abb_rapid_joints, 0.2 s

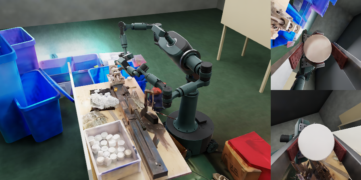R joints 36 60 124 101 -82 -75 12, 456 -110 377, 57 78 27, 78 -41 -47, 49. L joints -36 79 -2 -87 -120 10 -86, 458 -93 377, 15 -98 -12, 51 -3 86, 48. Camera 928 1533 1268, -29 -77 -56, -94 35 0
T_ROB_R: MoveAbsJ [35.9,60.0,123.7,101.0,-82.4,-75.3,11.6], vmax, fine, tool0;
T_ROB_R: g_MoveTo 48.7;
T_ROB_L: MoveAbsJ [-35.9,78.7,-2.5,-87.0,-119.6,9.9,-86.2], vmax, fine, tool0;
T_ROB_L: g_MoveTo 48.3;

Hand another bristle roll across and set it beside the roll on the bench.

T_ROB_R: g_MoveTo 40.8;
T_ROB_L: g_MoveTo 77.5;
